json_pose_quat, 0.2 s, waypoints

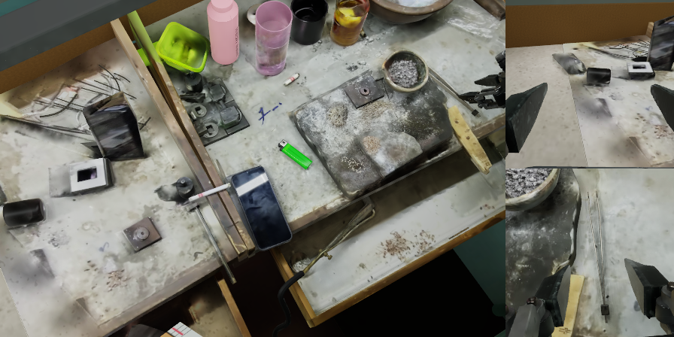R 465 -660 57, 58 12 -81, 20 -98 -1, 52. L 421 346 211, 94 -23 -27, -23 -97 2, 88. Camera 174 36 1046, 34 -19 -92, -50 -87 0
{"right": {"position": [0.465, -0.660, 0.057], "rotation": [0.034, -0.946, -0.097, -0.308], "gripper": 0.052}, "left": {"position": [0.421, 0.346, 0.211], "rotation": [0.078, 0.791, -0.089, 0.601], "gripper": 0.088}}

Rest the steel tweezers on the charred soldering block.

{"right": {"position": [0.466, -0.664, 0.050], "rotation": [0.030, -0.949, -0.095, -0.300], "gripper": 0.051}}
